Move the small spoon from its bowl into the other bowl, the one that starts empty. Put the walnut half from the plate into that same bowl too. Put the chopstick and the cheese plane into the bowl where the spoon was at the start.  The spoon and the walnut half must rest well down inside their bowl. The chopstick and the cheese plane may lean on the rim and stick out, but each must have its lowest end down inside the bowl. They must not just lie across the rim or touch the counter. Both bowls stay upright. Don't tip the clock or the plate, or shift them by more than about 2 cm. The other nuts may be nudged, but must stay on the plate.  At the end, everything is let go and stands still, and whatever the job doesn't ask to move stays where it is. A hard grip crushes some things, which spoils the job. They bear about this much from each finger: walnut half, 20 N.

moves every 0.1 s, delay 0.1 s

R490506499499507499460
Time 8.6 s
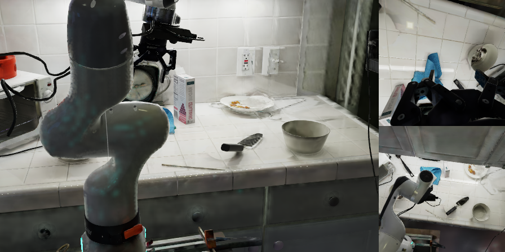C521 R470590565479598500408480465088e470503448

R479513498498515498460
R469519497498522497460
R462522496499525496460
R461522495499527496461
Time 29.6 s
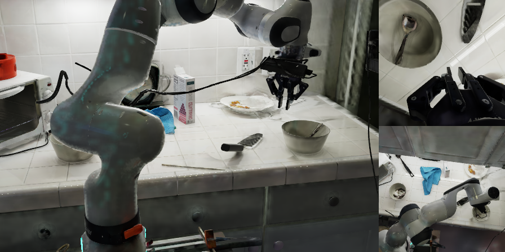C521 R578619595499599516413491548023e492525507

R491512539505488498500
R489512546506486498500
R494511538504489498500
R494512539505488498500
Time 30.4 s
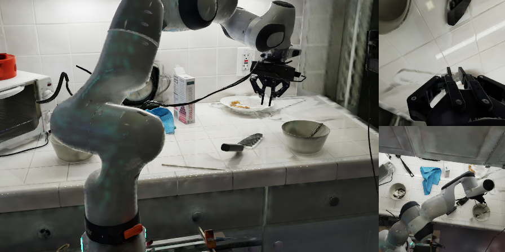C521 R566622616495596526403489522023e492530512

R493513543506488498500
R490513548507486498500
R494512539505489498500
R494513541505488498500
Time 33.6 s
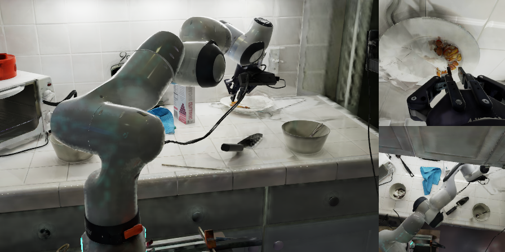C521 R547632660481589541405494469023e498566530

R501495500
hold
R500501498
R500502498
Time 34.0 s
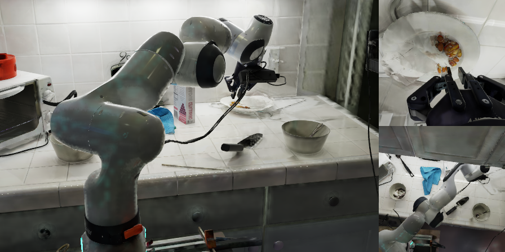C521 R547630660482589541405495468023e498567530

R499501498
R499501498
R499501498
R499501498
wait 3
R500498500
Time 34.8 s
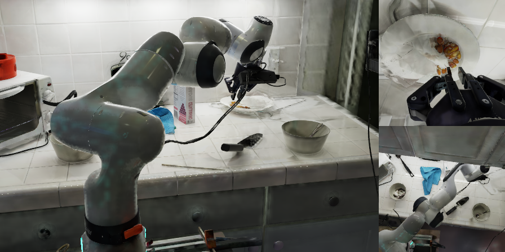C521 R547631660481589541405495468023e498567530

R500497500
R500497500
hold
hold
hold
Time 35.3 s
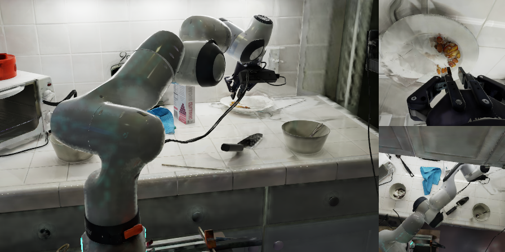C521 R547630660481589541405495468023e498566530

hold
R501501501
R501501501
hold
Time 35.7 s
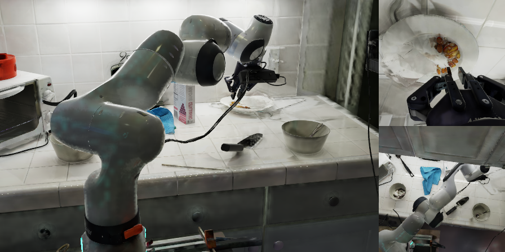C521 R547630660481589541405495469023e498565530

hold
R503505500501502503510
R505510498501503506510
R507513496501504508508
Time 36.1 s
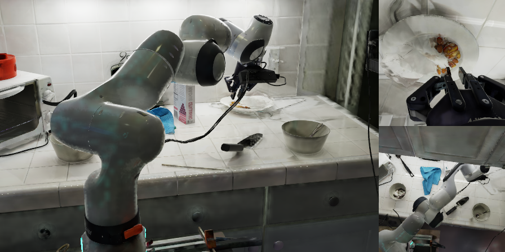C521 R547631660482589541405494469029e498565530

R508514496502504510500
R506514496502503509500
R503511497502501507500
R500509498502500506500
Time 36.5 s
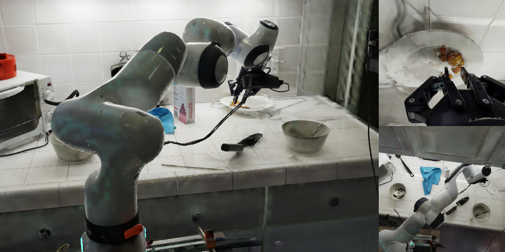C521 R550635657479589541404490474033e500567529

R497507499502499505500
R497505498503499505500
R498504497503499504500
R500501495503499504500
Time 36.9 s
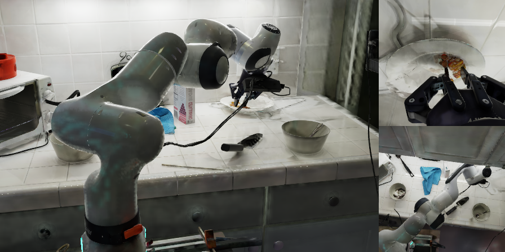C521 R551637656479589541404489474033e500567529

R499498493503498504500
R498497494503498504500
R496497496503498503500
R495496497504498501500
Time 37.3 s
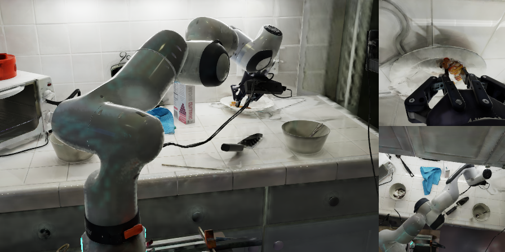C521 R552638654479589541404488475033e500564528

R495497497504497499500
R494497498504497500500
R493496498503497501500
R494497500503497501500
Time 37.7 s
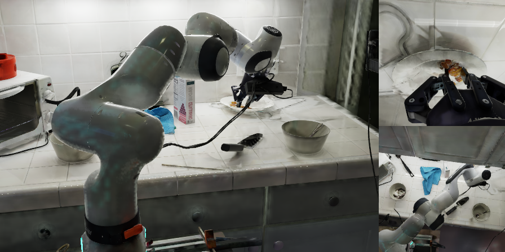C521 R553638653481589542404491475033e500561527

R496498502503498499500
R497500503504498498500
R498501503504497497500
R496500502503497498500
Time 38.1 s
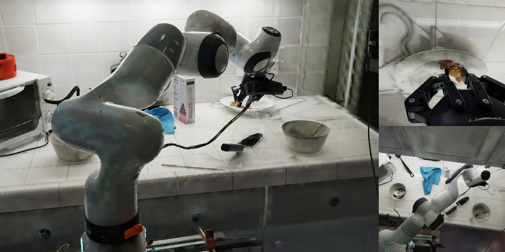C521 R553638653483588543404494474033e499559527

R496499502502497500500
R496498501
R496498501
R496498501
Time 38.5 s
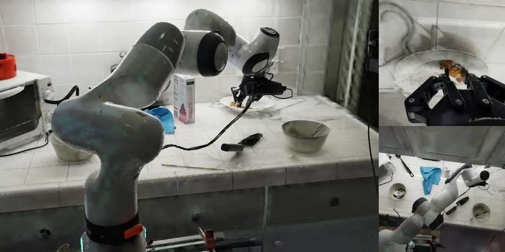C521 R553638654484588544404496474033e499558527

R496498501
R496498501
R496499501
R497499501
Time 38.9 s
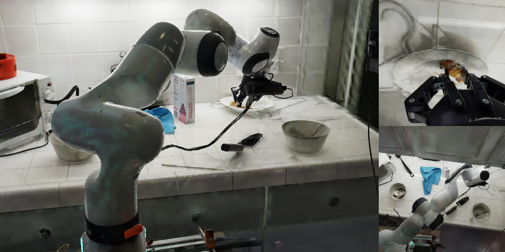C521 R553638654484588544404496472033e499558527

R498499500
hold
hold
hold
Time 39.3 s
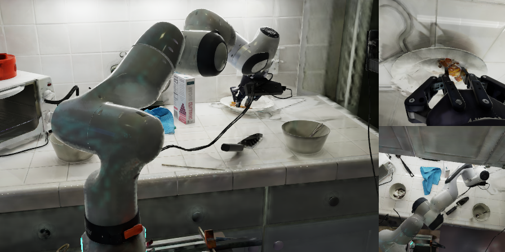C521 R552638654483588545404496472033e499558527

hold
hold
hold
hold
hold
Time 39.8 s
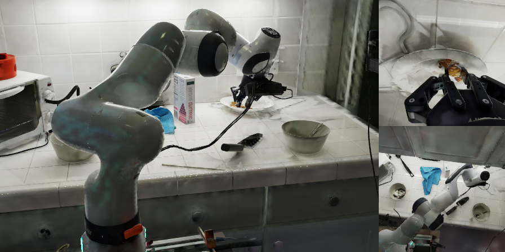C521 R552638654482588545404495472033e499558527

hold
R499500502500499500500
R499501504500497500500
R499501505500496500500
R501500508501495500500
R503501508501497500500
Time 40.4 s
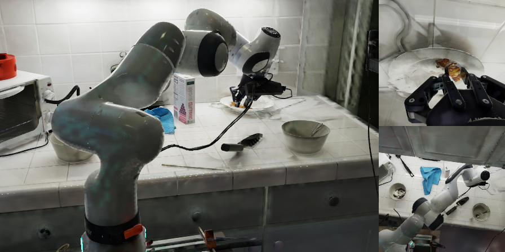C521 R551638653480588544405494469033e499558527

R505504508
R506506508
R506507508
R505507508501500498494
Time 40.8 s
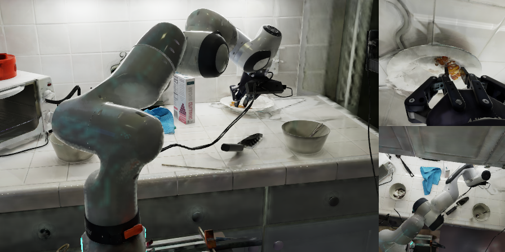C521 R550637653478588543406493467033e500559527

R505506508501500498494
R506504508501500498494
R506500508
R505499506
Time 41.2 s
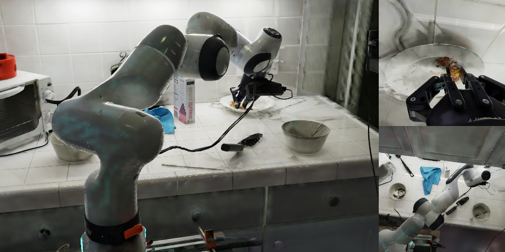C521 R551638654478587544406493467026e500561527

R504499504
R503500503
R503500502
R503500501
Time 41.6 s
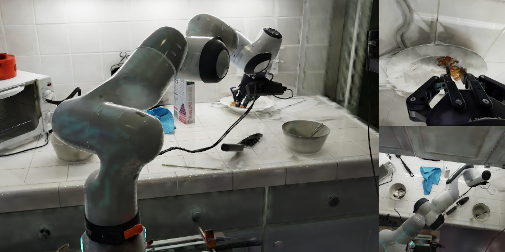C521 R551638655479587544406494467026e500562528

R502500501
R502500501
hold
hold
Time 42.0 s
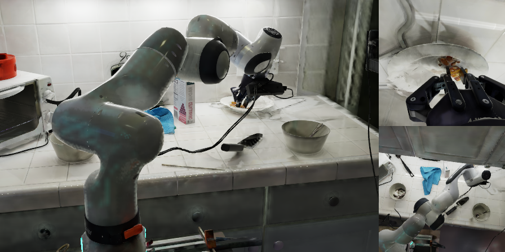C521 R552638655479587544406495466026e500563528

hold
hold
hold
R500499500500500500506
